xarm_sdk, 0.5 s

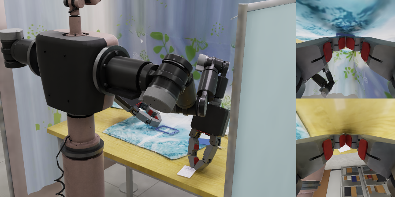R 288 -333 10, -41 3 -91, -18 -98 5, 10. L 528 24 27, 15 -85 -50, 98 18 0, 3. Camera -843 -989 752, 74 59 -33, 62 -78 0
right.set_servo_cartesian([288.5, -332.9, 9.7, 176.7, 23.9, -12.0])
right.set_gripper_position(83)
left.set_servo_cartesian([527.6, 24.3, 27.4, -179.4, 60.0, 100.9])
left.set_gripper_position(25)

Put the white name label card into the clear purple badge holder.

right.set_servo_cartesian([281.9, -331.0, 11.4, 176.9, 24.5, -12.2])
right.set_gripper_position(85)
left.set_servo_cartesian([527.6, 24.3, 27.6, -179.4, 60.0, 100.8])
left.set_gripper_position(23)
